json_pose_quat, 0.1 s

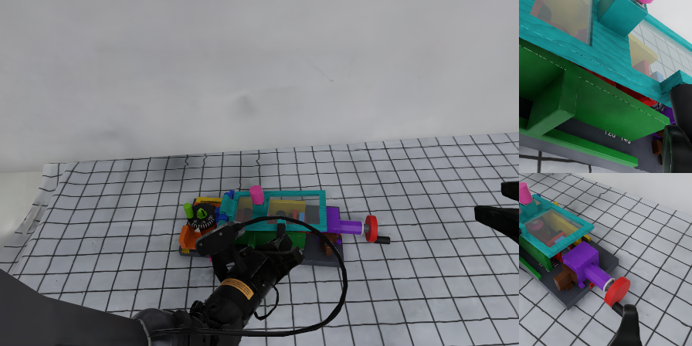R 284 -266 236, 69 50 -52, 58 -81 -1, 59. L 307 19 105, 80 -46 -40, -8 -73 68, 15. Camera 24 39 577, 69 2 -72, -1 -100 -4
{"right": {"position": [0.284, -0.266, 0.236], "rotation": [0.153, -0.830, -0.266, -0.466], "gripper": 0.059}, "left": {"position": [0.307, 0.019, 0.105], "rotation": [0.342, 0.826, 0.129, 0.429], "gripper": 0.015}}

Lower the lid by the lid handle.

{"right": {"gripper": 0.060}, "left": {"position": [0.312, 0.019, 0.104], "rotation": [0.354, 0.812, 0.143, 0.441], "gripper": 0.000}}
